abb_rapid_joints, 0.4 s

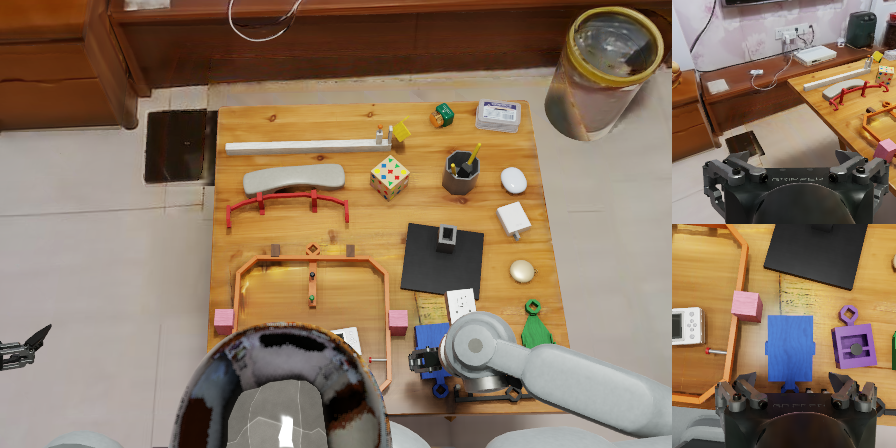R joints -37 24 -42 129 116 -29 68, 275 -215 78, 20 2 -98, 11 -99 0, 86. L joints 110 -68 -90 -115 -14 28 68, 309 455 236, 76 -31 -56, -39 -92 -2, 102. Camera -64 -32 1318, 44 0 -90, 0 -100 0
T_ROB_R: MoveAbsJ [-37.4,24.1,-42.1,129.3,115.7,-28.5,67.8], vmax, fine, tool0;
T_ROB_R: g_MoveTo 85.9;
T_ROB_L: MoveAbsJ [110.2,-67.8,-90.1,-114.7,-13.8,27.8,67.7], vmax, fine, tool0;
T_ROB_L: g_MoveTo 101.8;

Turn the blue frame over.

T_ROB_R: MoveAbsJ [-38.4,26.2,-43.4,125.5,112.2,-28.3,65.2], vmax, fine, tool0;
T_ROB_R: g_MoveTo 85.8;
